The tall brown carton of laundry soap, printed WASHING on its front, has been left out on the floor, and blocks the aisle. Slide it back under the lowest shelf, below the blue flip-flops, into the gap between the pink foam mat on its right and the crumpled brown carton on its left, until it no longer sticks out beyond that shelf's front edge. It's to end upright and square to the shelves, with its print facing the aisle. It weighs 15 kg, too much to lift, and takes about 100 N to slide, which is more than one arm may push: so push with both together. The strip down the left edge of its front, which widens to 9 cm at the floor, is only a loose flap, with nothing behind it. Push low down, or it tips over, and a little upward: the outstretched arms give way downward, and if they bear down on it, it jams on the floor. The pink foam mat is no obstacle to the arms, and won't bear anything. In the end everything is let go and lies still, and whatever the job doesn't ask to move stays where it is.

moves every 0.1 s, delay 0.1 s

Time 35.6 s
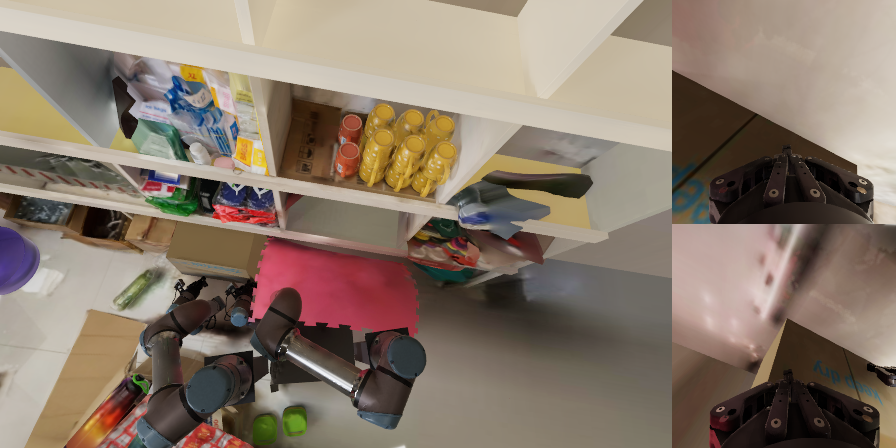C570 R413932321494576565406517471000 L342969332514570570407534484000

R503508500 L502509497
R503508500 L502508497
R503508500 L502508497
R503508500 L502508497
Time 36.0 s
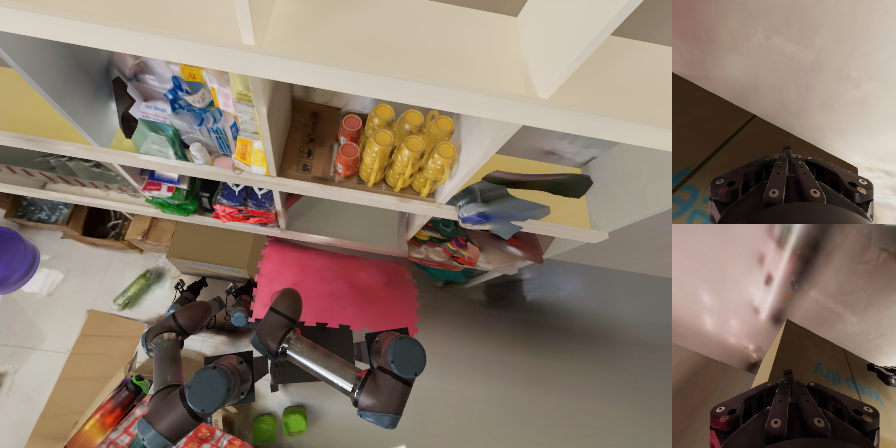C570 R413933322494576565406517471000 L342971332514570570407534484000

R503508500 L502508497
R503508500 L502508497
R503507500 L502508497
R503507500 L502508497
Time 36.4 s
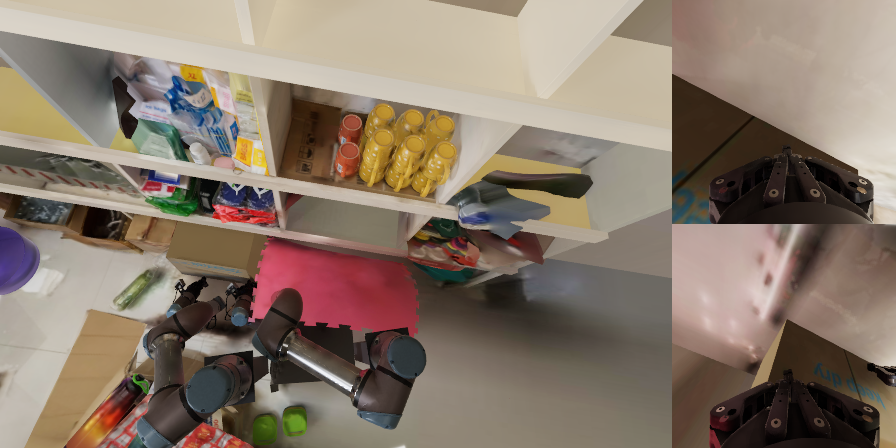C570 R413934322494576565406517471000 L342972332514570570407534484000

R503507500 L502508497
R503507500 L502507498
R503507500 L502506497
R503506499 L502505497
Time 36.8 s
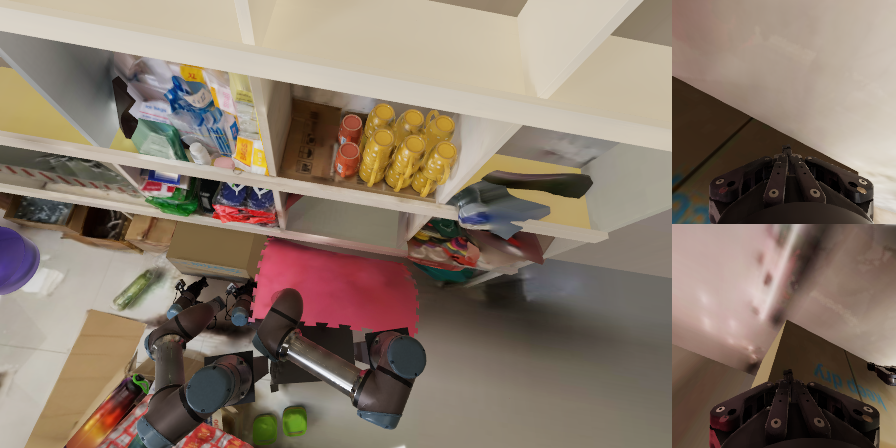C570 R413935322494576565406517471000 L341973332514570570407534484000

R503505499 L502504497
R503504499 L502504497
R503504499 L502504497
R503504499 L502504497
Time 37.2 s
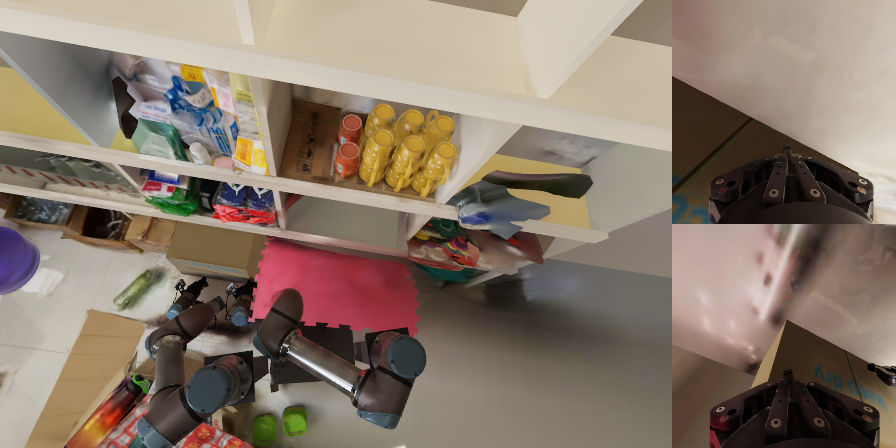C570 R413935322494576565406517471000 L341973332514570570407534484000

R502503499 L502503497
R501502500 L502502498
hold
hold
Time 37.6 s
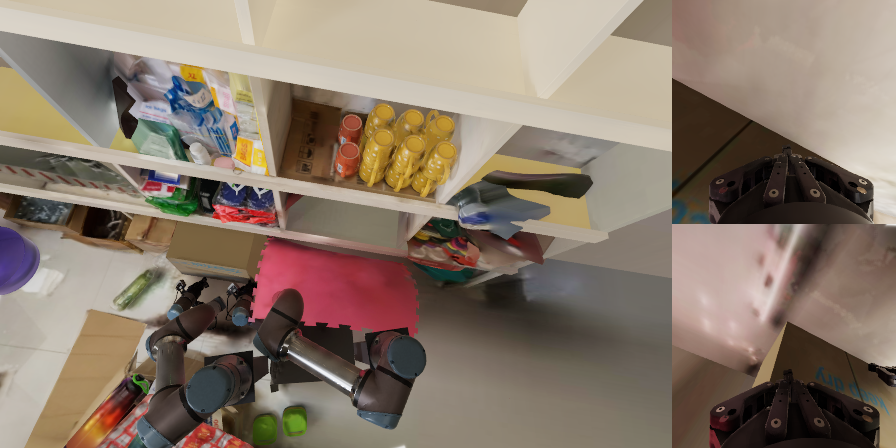C570 R413936322494576565406517471000 L342974332514571569407534484000

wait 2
R500497501 L500497503
R500496503 L499495505
R500495505 L499493508
R499494507 L498490511
R498493509 L498490511
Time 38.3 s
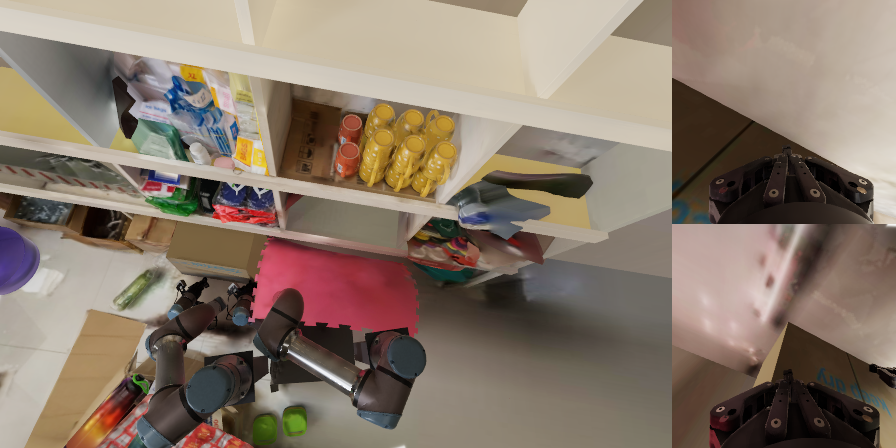C570 R414936322495576565406518471000 L342974332514571569408535484000

R498493509 L499490511
R498492510 L499488513
R498490510 L498487514
R498488511 L498486515
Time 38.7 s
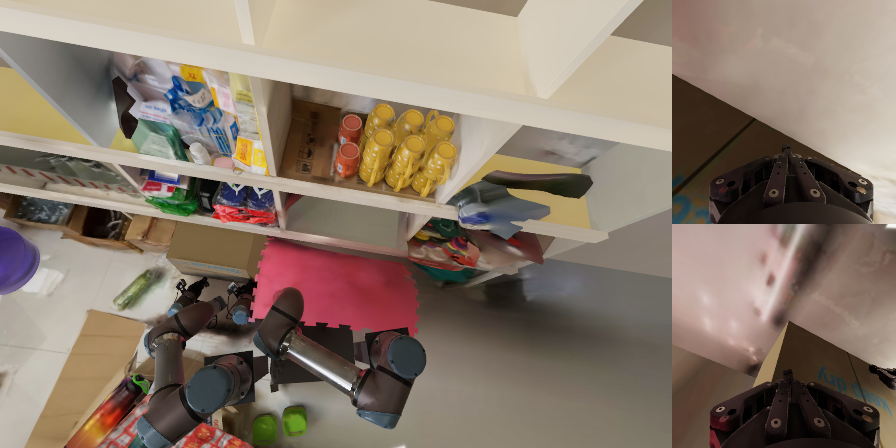C570 R414936323494577564406518471000 L343973332514572568408535483000

R498487512 L498484517
R498486513 L498483518
R497485514 L497481520503501501500
R497486515 L497481521503501502500
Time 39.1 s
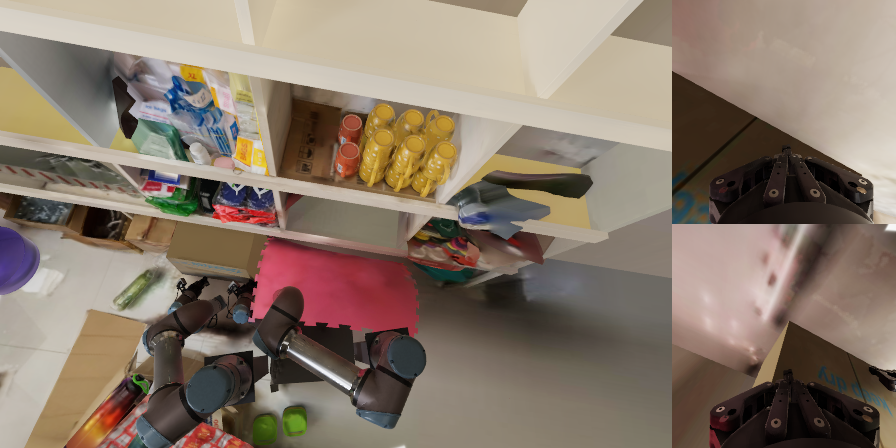C570 R414936324495577563406518470000 L343972333514572568408535482000

R497486515 L497481521503501502500
R497487516 L497482521503501502500
R498488515 L497483521503501502500
R499489516502502501500 L497483522503501502500
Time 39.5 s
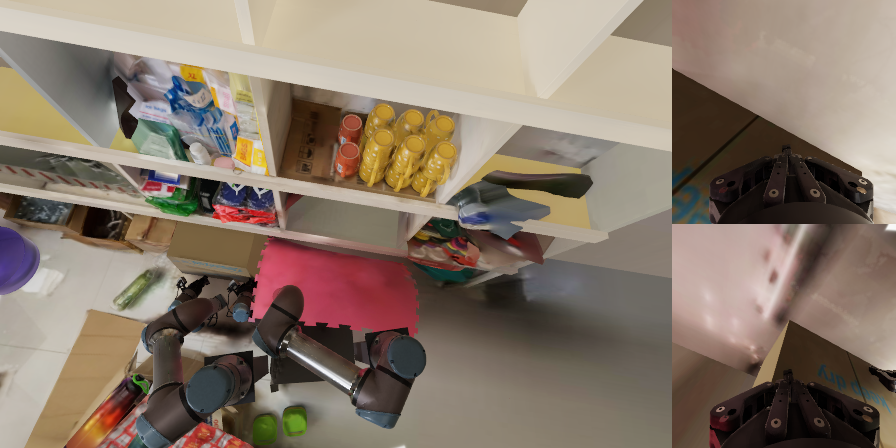C570 R414934325495577564406518470000 L344971334514572567408535482000

R499489517502502501500 L497483523503501502500
R500490517502502501500 L498483523503501502500
R500490518 L498483523503501502500
R500490519 L499482524504501502500
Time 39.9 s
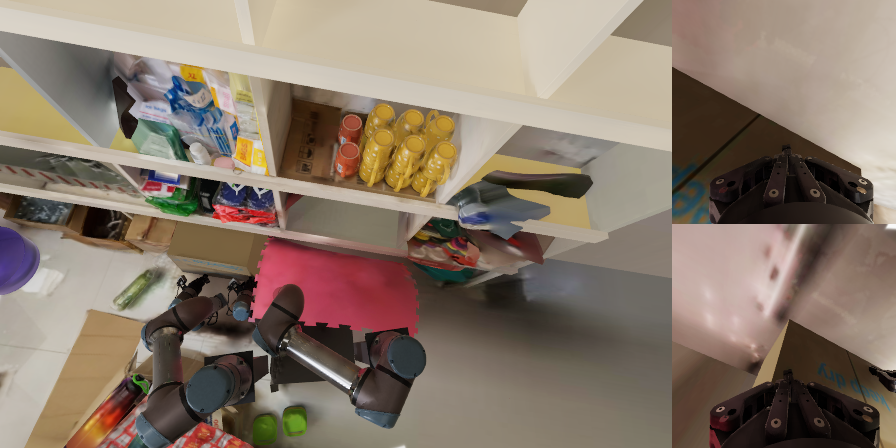C570 R415934327495577564406518471000 L344969336514573567408534482000

R501490519 L499482525504501502500
R501490518 L499482524504501502500
R501490518 L499482524503501502500
R501490519 L499482525503501502500
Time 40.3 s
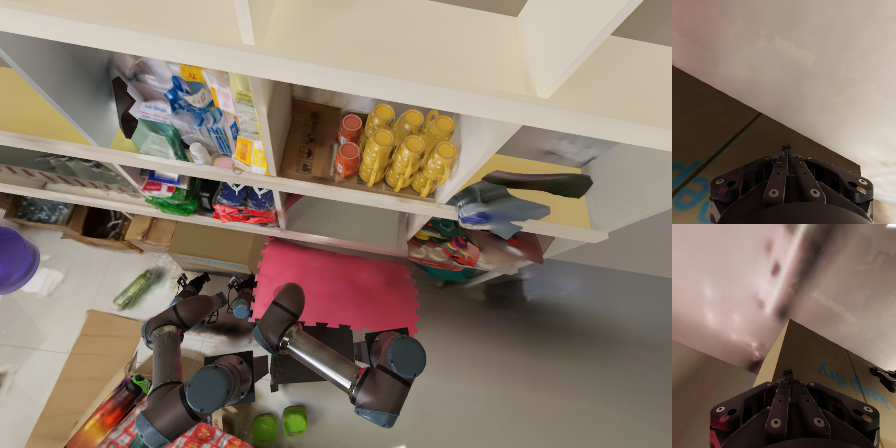C570 R415933329495577564406518471000 L345968339513572568408534482000

R501490519503501501500 L499481525503501502500
R502490519503501501500 L499481526503501502500
R502491518 L499481525503501502500
R502491518 L499481525504501502500
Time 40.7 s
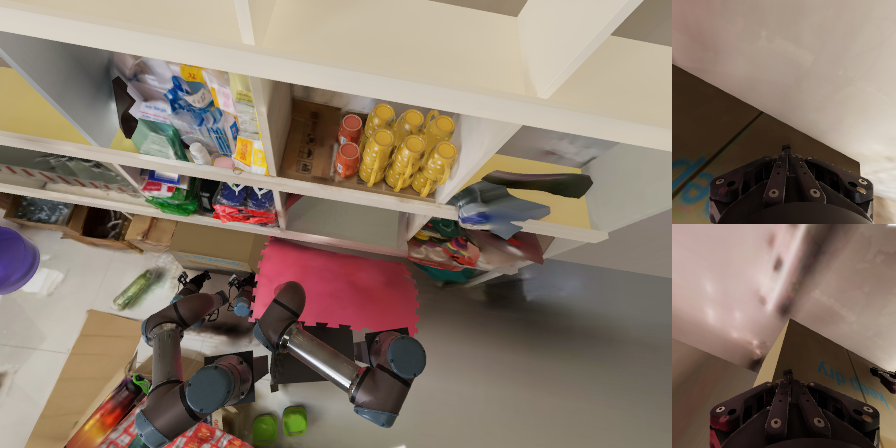C570 R415932332495576564406518471000 L345967341513572568407533482000

R502491518 L499481525504501502500
R502492518 L499481524504501502500
R503492518 L499481525504501502500
R503492518 L499481525503501502500
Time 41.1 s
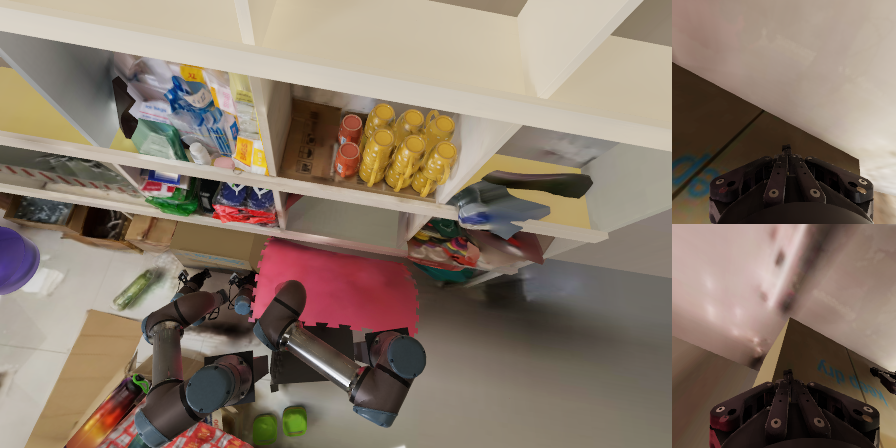C570 R416931334494576565406518471000 L346965343512572568407533482000

R503492517 L499481525503501502500
R503491517 L500481525503501502500
R503491517 L500480525503501502500
R503491517 L500480526504501502500
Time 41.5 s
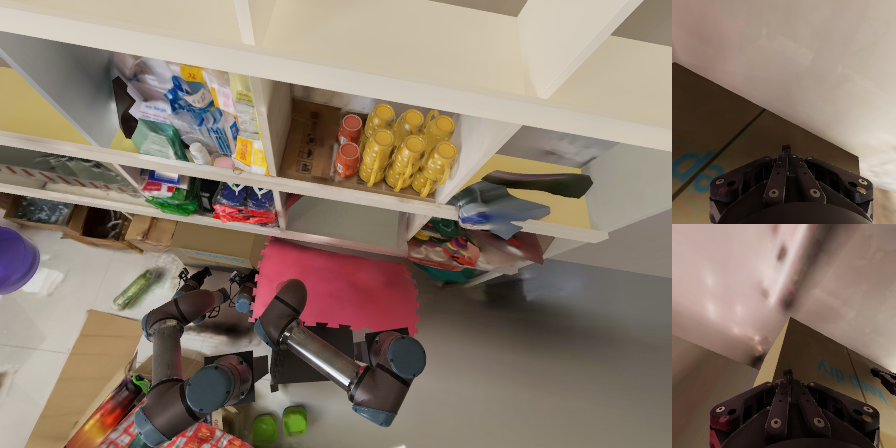C570 R416931336494576565406518471000 L346964345512572568407532482000

R503491518 L500480526504501502500
R503491518502502501500 L500480526504501503500
R503491518 L500480526504501503500
R503491517 L500480526504501502500
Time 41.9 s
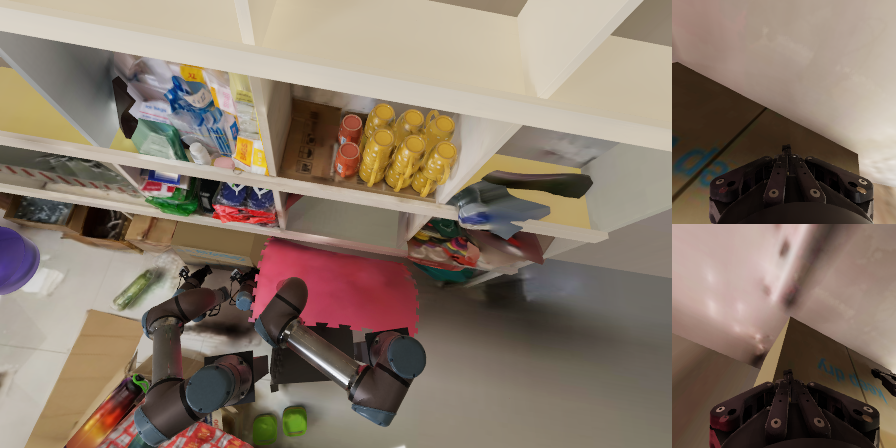C570 R417930339494576565406518471000 L347962348511572568407532482000

R503491518 L500479526504502502500
R503491518 L500479527504502502500
R503491517 L500480526503501502500
R503491518 L500480527503501502500
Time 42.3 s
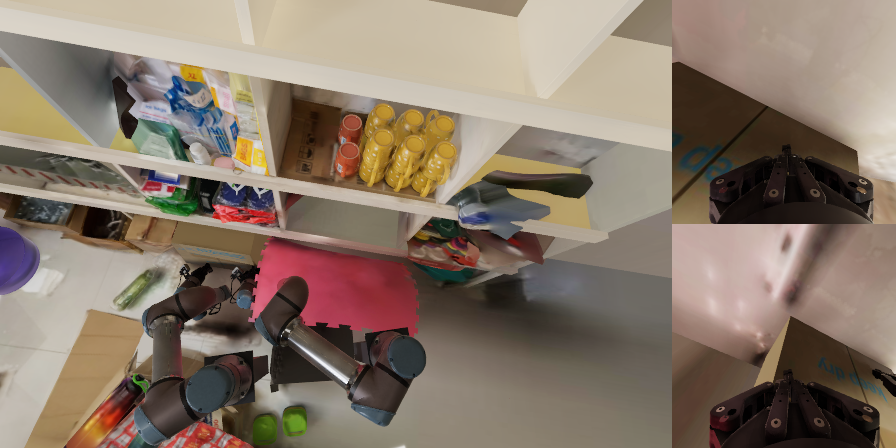C570 R418930341494575565406518472000 L348961350511572569407531482000

R504491518 L500480527503501502500
R503492517 L500480526504501502500
R503492517 L500480526504501502500
R503491517502501501500 L500479526504501502500
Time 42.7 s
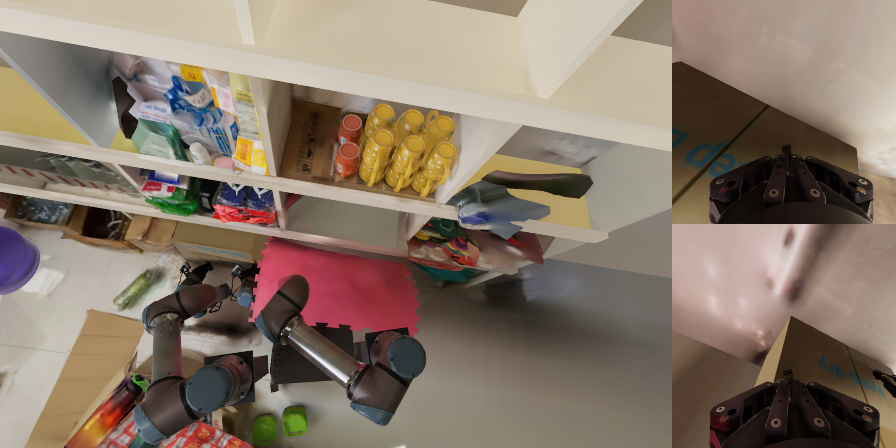C570 R418929343494575566406518472000 L348959352510572569406530482000

R503491517 L500479527504501502500
R503491514 L499480524504501502500
R503491514 L499480524504501502500
R503491514 L499481523504501502500
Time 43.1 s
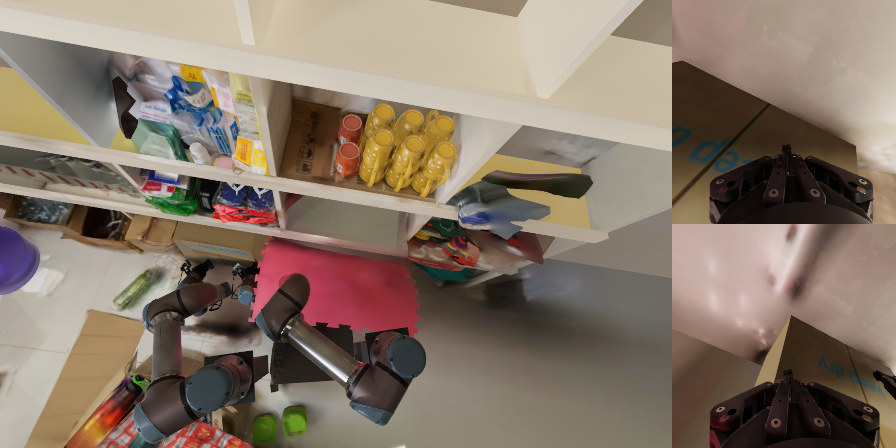C570 R419929345494575566406517472000 L349958355510572569406530482000

R502491513 L499481522504501502500
R503491514 L499480523504501502500
R502491514 L499480523504501502500
R502492513 L499481522504501502500
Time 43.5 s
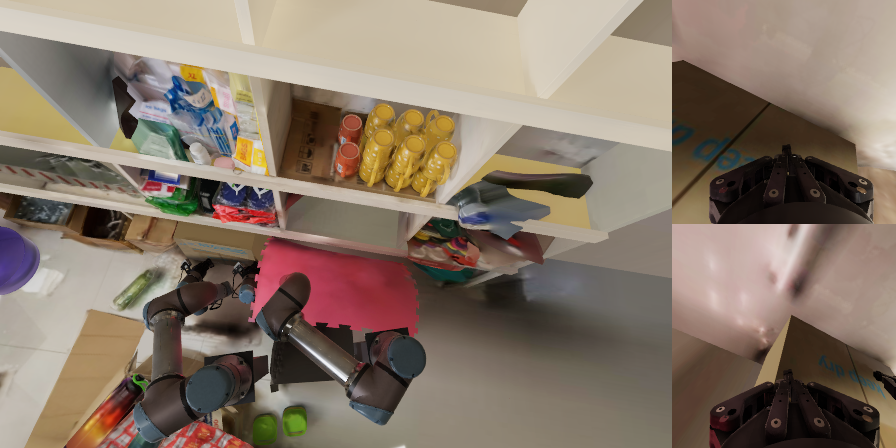C570 R420928347494575566406517472000 L349957356509572569406529482000

R502492512 L499481521504501502500
R502492512 L499481521504502502500
R502492512 L499482520503501501500
R502492511 L499482520503501501500
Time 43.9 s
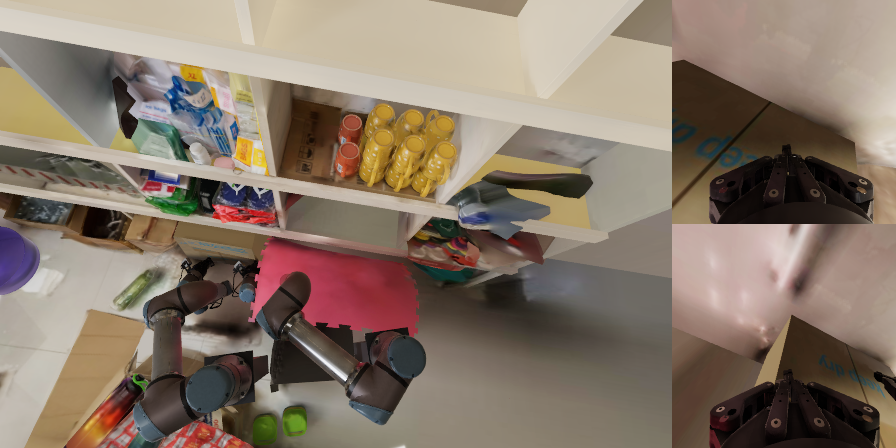C570 R420928348494575566406517472000 L350956357509572569406529482000

R502492512502502500500 L499482521504501501500
R502491511 L499482521504501501500
R501492510 L498483519504501502500
R501491510 L498483519504501502500
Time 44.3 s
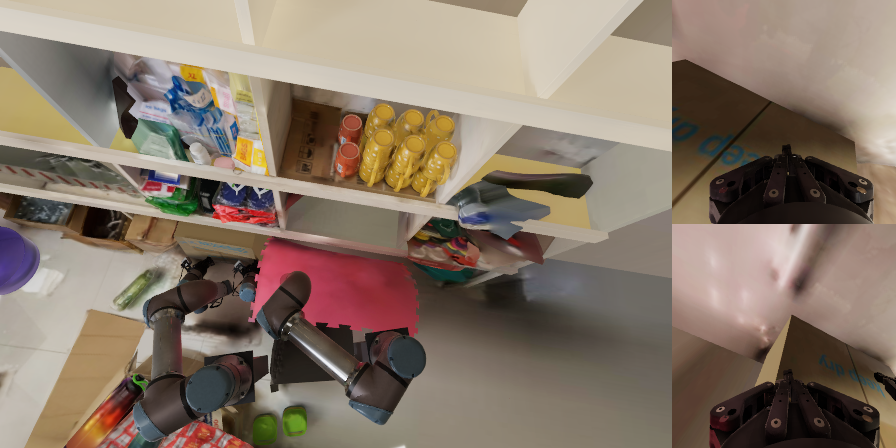C570 R420927349494575566406517472000 L350956358509572569406529482000

R501491510 L498482519504502502500
R501491510 L498482519504502502500
R502491511 L498481520504502501500
R502491511 L499481520504501501500
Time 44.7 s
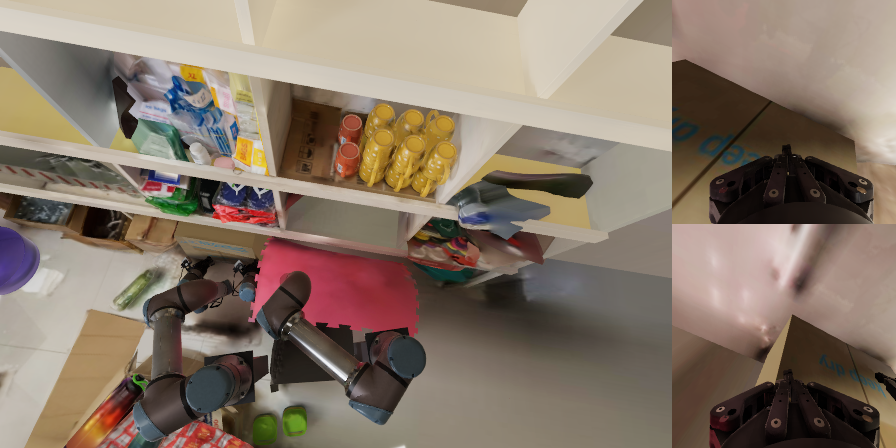C570 R420927349495575566406518472000 L350955358509572569406528482000

R502491510 L499482519504501501500
R502491510 L499482519504501501500
R502492510 L499481519504501502500
R501492510 L499482519504501502500
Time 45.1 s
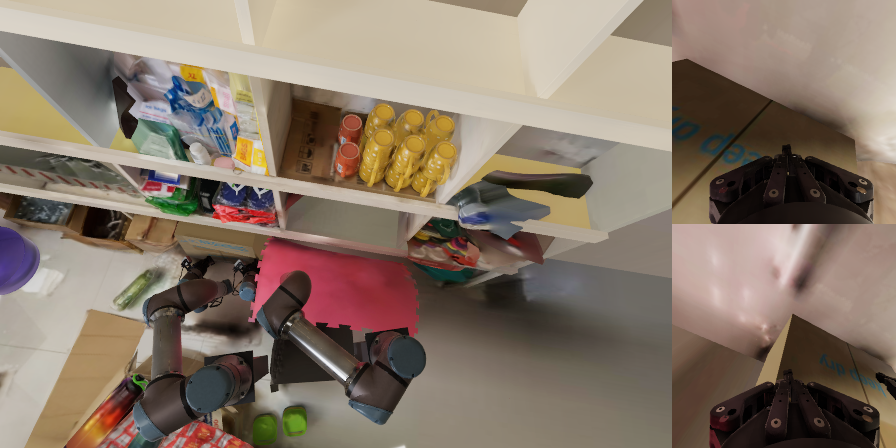C570 R420927350495575566406518472000 L350954359509572569406529482000

R501493509 L498482518503501502500
R501493508 L498483518504501501500
R501493507 L498483517504501501500
R501493507 L498483517504501501500
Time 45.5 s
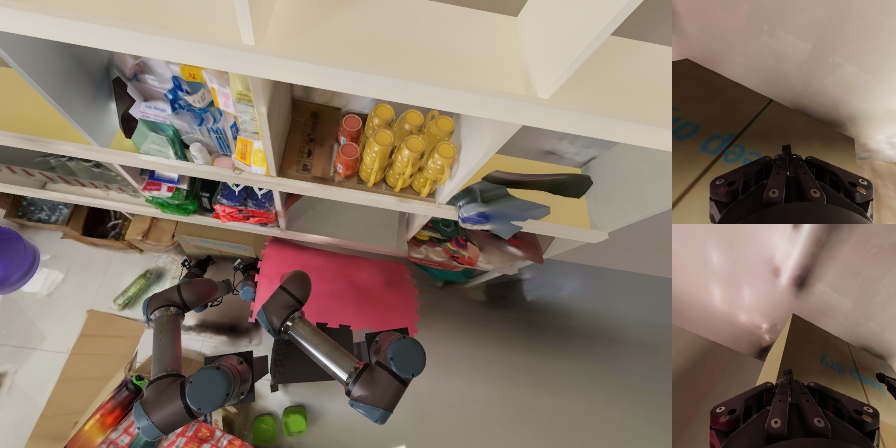C570 R421926350495574567406518472000 L350954359508572569406528482000

R500500500500500500500 L500500500500500500500
hold
R499500499 L500500499
R499499499 L499499499
R499498500 L499498500
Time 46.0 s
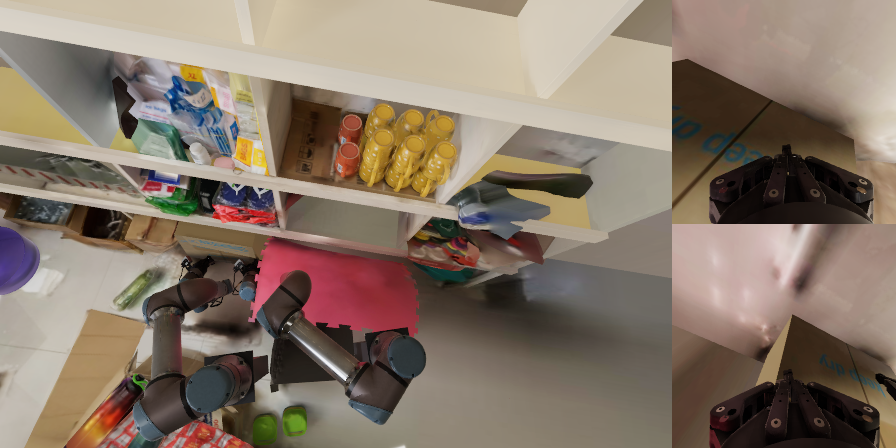C570 R421927350495575566406518472000 L350954359508572569406528482000

R499497500 L498498500
R498497499 L498498500
R498497498 L498498501
R498497497 L499498501
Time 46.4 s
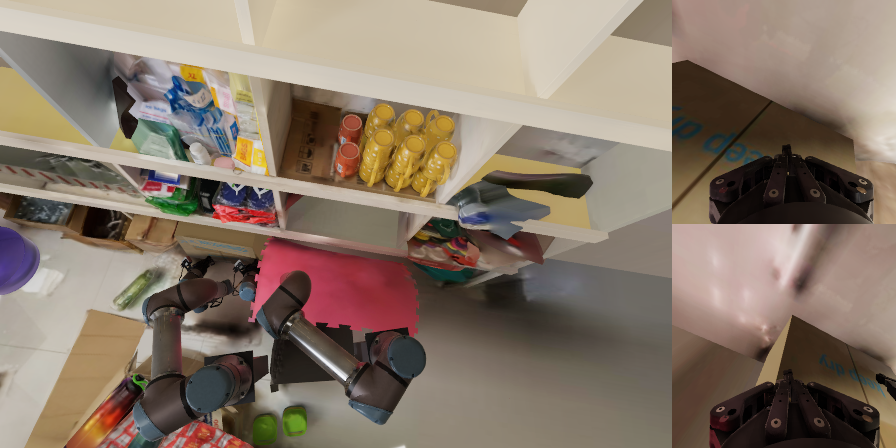C570 R421927349495575566406518472000 L350954359508572569406528482000

R498497498 L499498501
R498497498 L499498501
R498498499 L499498502
R498497500 L499498502
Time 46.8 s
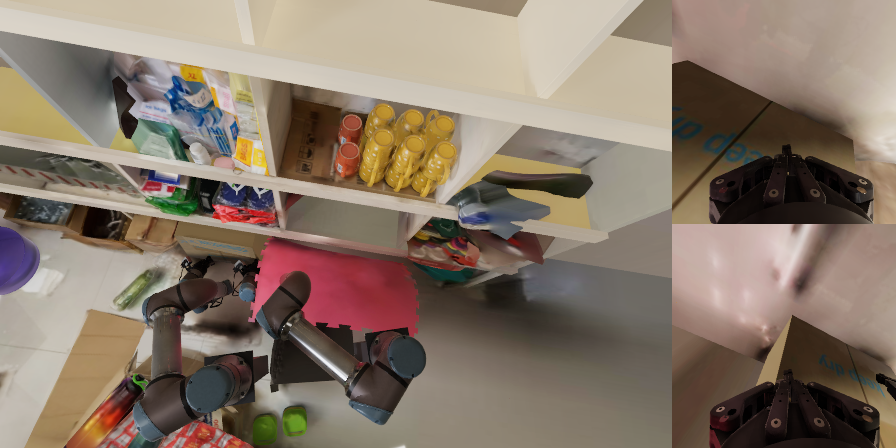C570 R421927349495575566406518473000 L350954358508572569406528482000

R498497500 L499498502
R498497500 L499498502
R499498501 L499498502
L499499501
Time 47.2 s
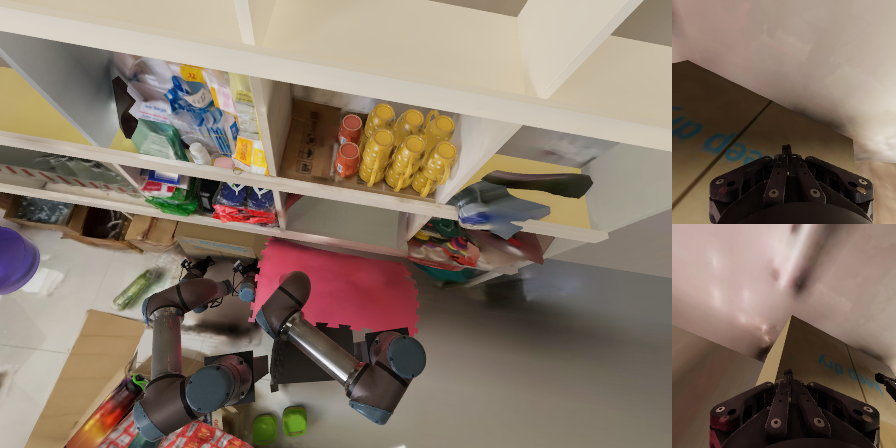C570 R420926349495575566406518473000 L350954358508572569406528482000

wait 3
R500506498 L499502499
R499512496 L498505497501500500500
R498518494 L497508495502501500500
R498522492 L496511493
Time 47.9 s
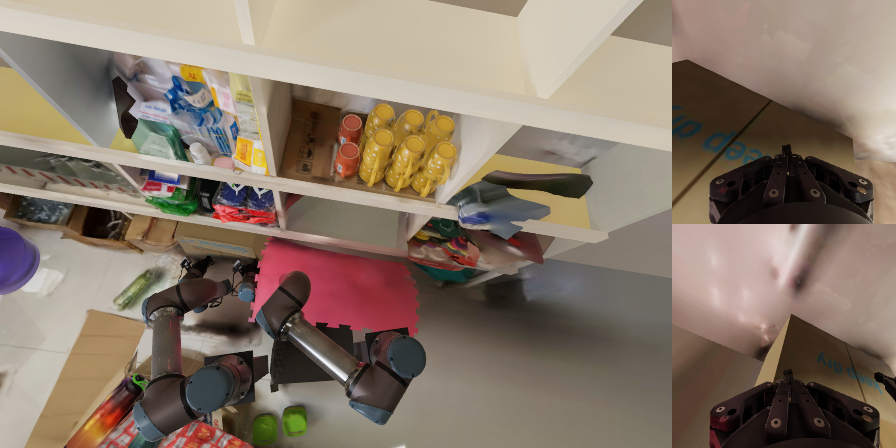C570 R419926349494574567405518473000 L350954359508571569406528482000

R500520492 L497510493
R499520493501500500500 L498512494
R500520495 L499512495
R500520496 L499513495501500499500
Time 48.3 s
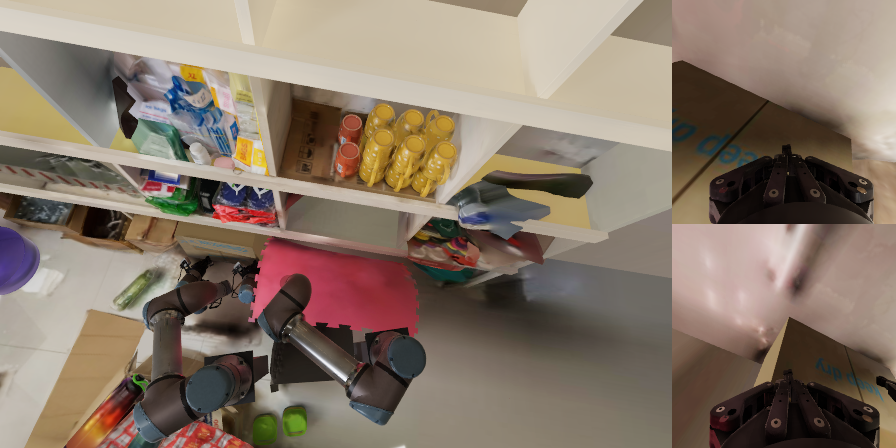C570 R419930348494574567405518473000 L348955358509570571405528484000

R500520497 L499513496
R501519497 L499513496
R501518498 L499512496
R501515498 L500511497
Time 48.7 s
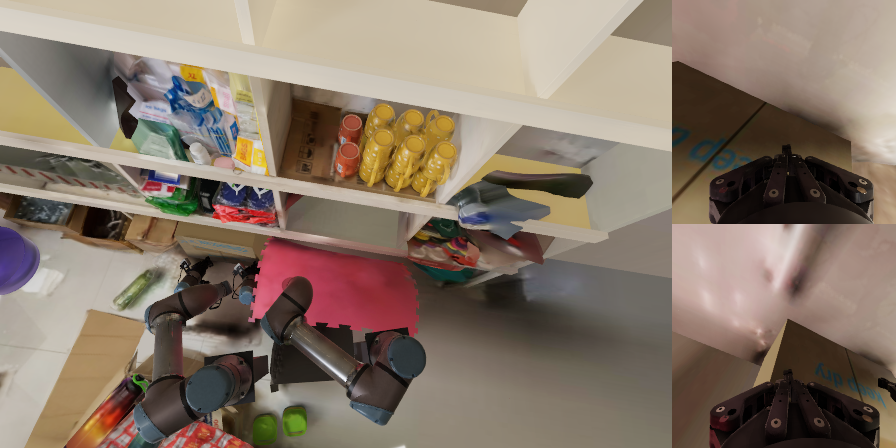C570 R418934347494573568405517473000 L348957358509569572406529484000

R501514498 L500510497
R501513498 L500510498
R501513499 L501509498
R501512499 L501509498
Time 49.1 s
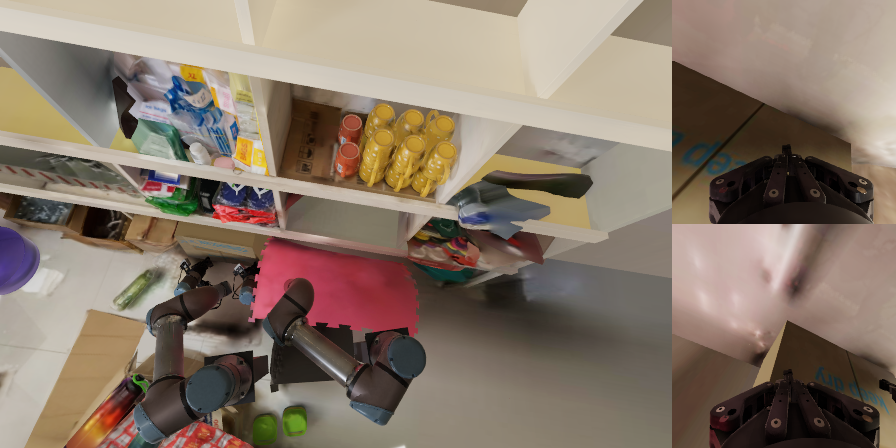C570 R418937348494573568405517473000 L347959358509569572406529484000

R501511499 L501508498
R502511499 L501508498
R502510499 L501507497
R502510499 L501507497
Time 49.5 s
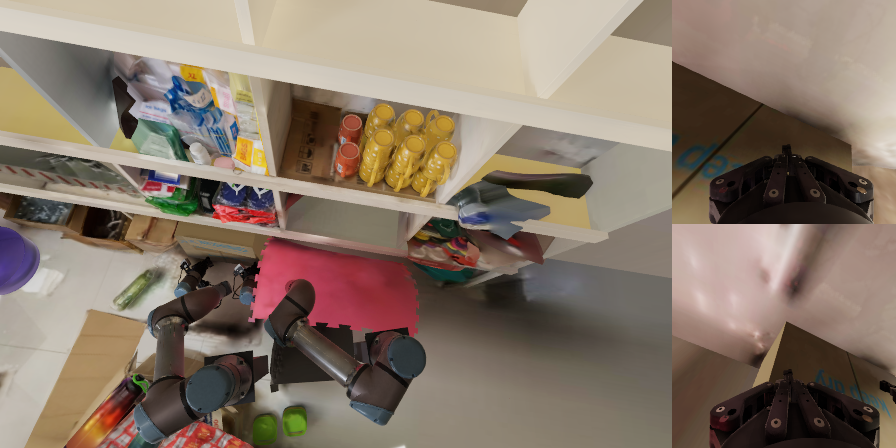C570 R418939348494573568405517473000 L347960358509569572406529484000

R502509499 L501507497
R502508499 L501507497
R502508499 L501507497
R502508499 L501506497
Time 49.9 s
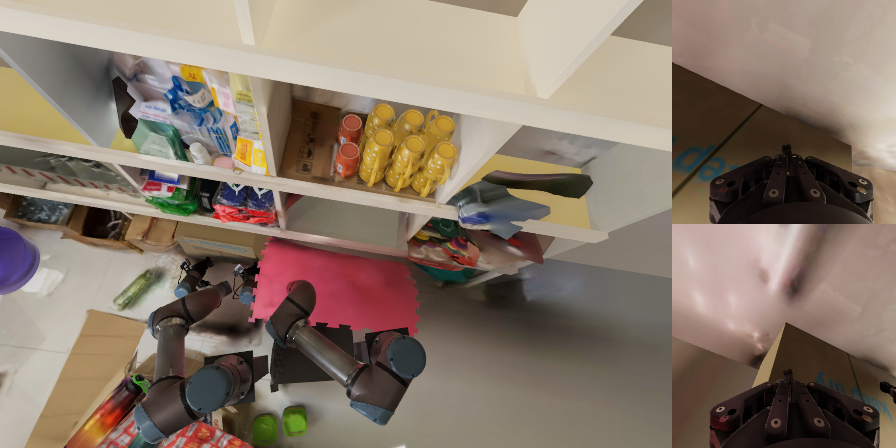C570 R418940348494573568405517473000 L347961359509569572406529484000

R502508499 L502506497
R503508499 L502506498
R503508499 L502506498
R503508499 L501506498
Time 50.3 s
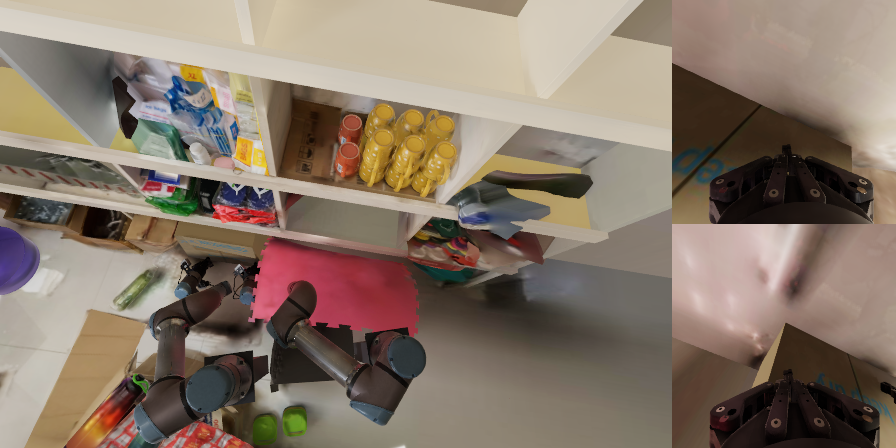C570 R418941348494573568405517473000 L346962359509569572406529484000

R502508499 L501505498
R502508499 L501505498
R502507499 L501504498
R502506499 L501504498
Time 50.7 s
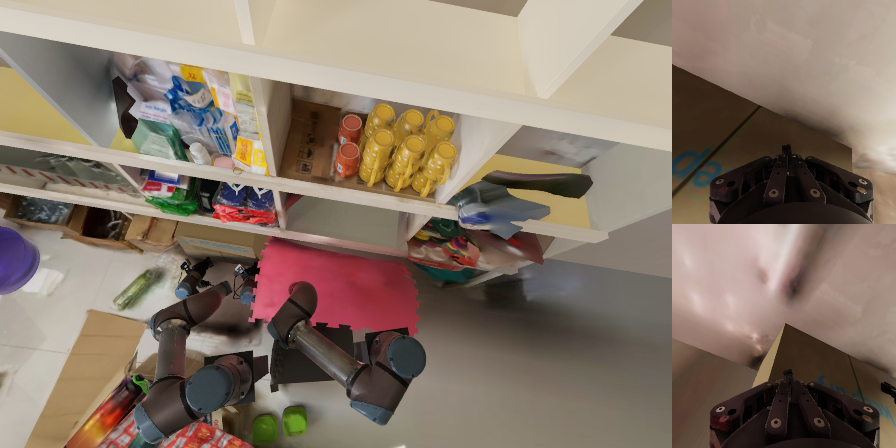C570 R418942348494573568405517473000 L346962359509569572406529484000

R503505499 L501503498
R503504499 L501503498
R503504499 L501502498
R502503499 L501502499
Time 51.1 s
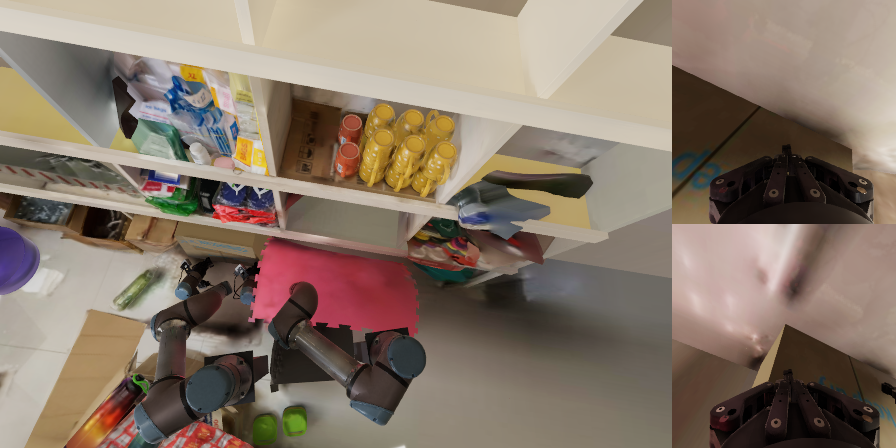C570 R418943348494573568405518473000 L347963358509569571406529484000

R501502499
hold
hold
hold
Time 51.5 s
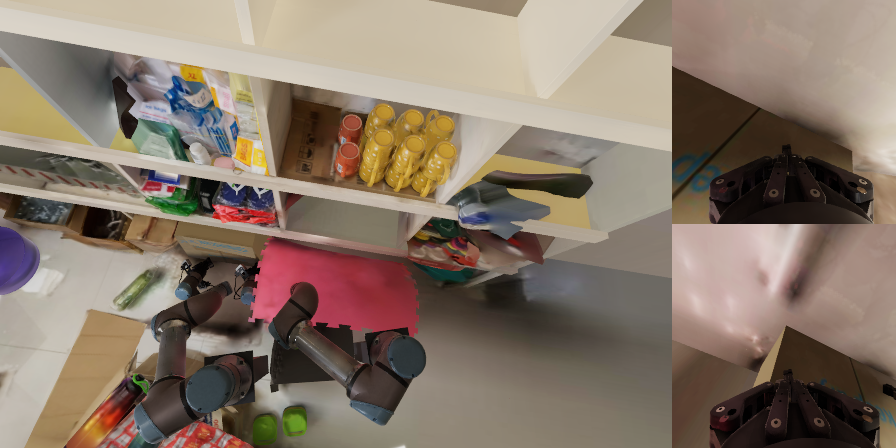C570 R418944348494574567405518473000 L347964358509570571406529484000

hold
R499497502 L500497502
R499496504 L500495505
R499495506 L500493507
R499493508 L499490511
R498492510 L499490512
R499492510 L499489512
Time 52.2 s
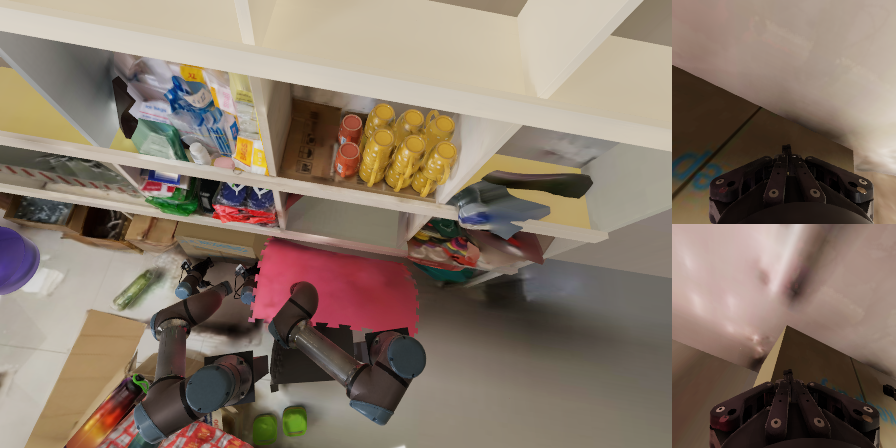C570 R419944349495574567405518473000 L347963359509570571406529484000

R499492510 L499487514
R499491511 L499485515
R499489512 L499483516
R498487513 L499481517
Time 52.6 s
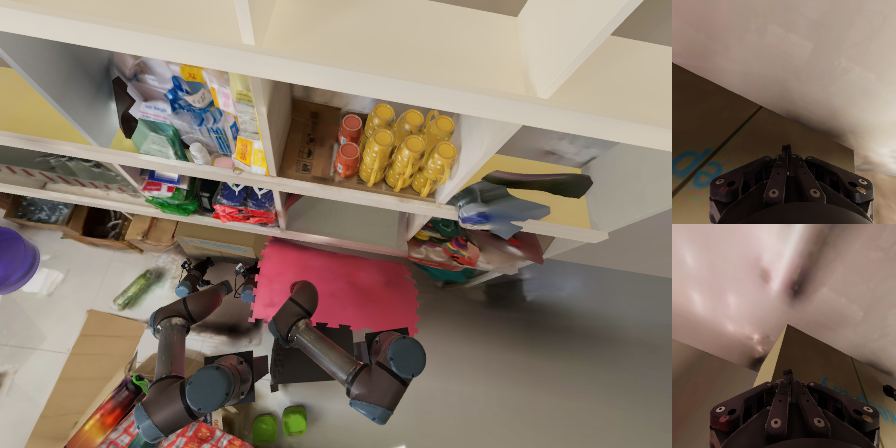C570 R419943349494574567406518472000 L347963359509571570406530483000

R498486514 L499479519503501501500
R498484515 L499477521503501501500
R498485516 L499478522503502502500
R498485517 L499478523504502502500
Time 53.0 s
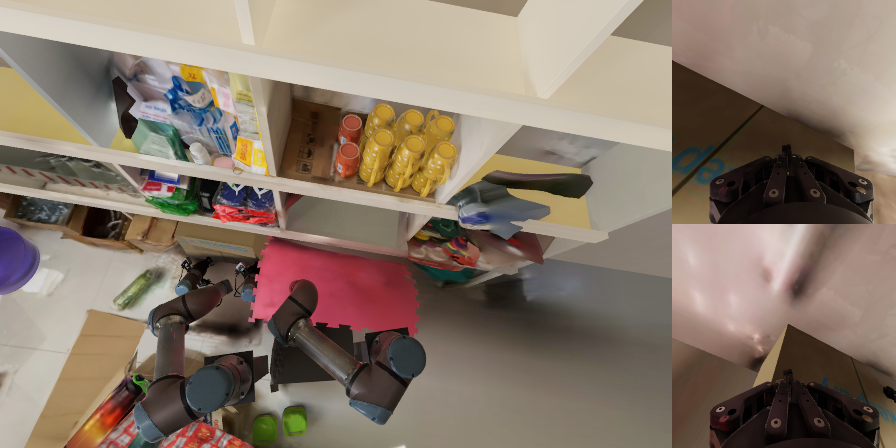C570 R419943350495575566406518472000 L348962360509572569406530482000

R498486517 L499479523504501502500
R499488516 L499481521504501502500
R500489516 L499481521503501502500
R500488517 L500480522504501502500
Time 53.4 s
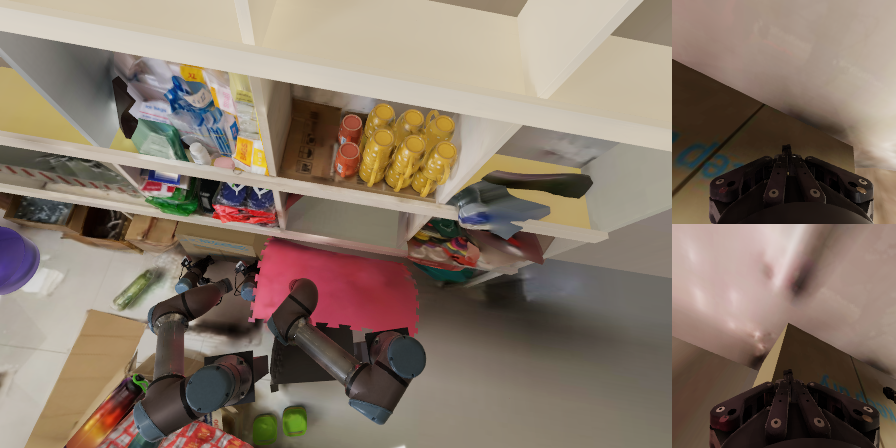C570 R419942352494575566406518472000 L348960361509572569406529482000

R500488518502501502500 L500480524504501503500
R500489518502501502500 L500480524503501503500
R501489518502501502500 L500481524503501503500
R501489518502501502500 L500480524503501502500
